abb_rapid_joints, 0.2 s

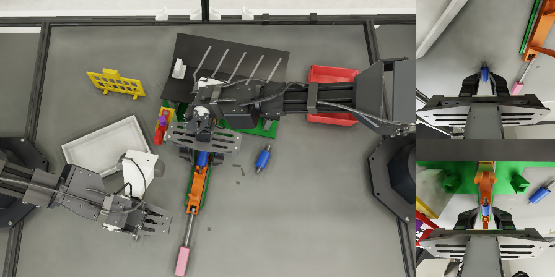R joints -11 34 -7 16 66 83, 37 13 34, -26 5 -96, -19 -98 0, 39. L joints -17 10 32 0 49 -94, -92 149 18, 0 2 -100, -21 -98 -2, 21. Camera -146 -1 780, 30 0 -95, -1 -100 0
T_ROB_R: MoveAbsJ [-10.6,34.2,-6.8,16.4,65.5,82.8], vmax, fine, tool0;
T_ROB_R: g_MoveTo 38.9;
T_ROB_L: MoveAbsJ [-16.7,10.1,31.7,-0.1,49.3,-93.8], vmax, fine, tool0;
T_ROB_L: g_MoveTo 20.7;

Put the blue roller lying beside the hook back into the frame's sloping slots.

T_ROB_R: MoveAbsJ [-10.5,33.2,-7.5,16.2,67.1,83.3], vmax, fine, tool0;
T_ROB_R: g_MoveTo 40.2;
T_ROB_L: MoveAbsJ [-16.7,10.1,31.7,-0.1,49.4,-94.0], vmax, fine, tool0;
T_ROB_L: g_MoveTo 0.0;
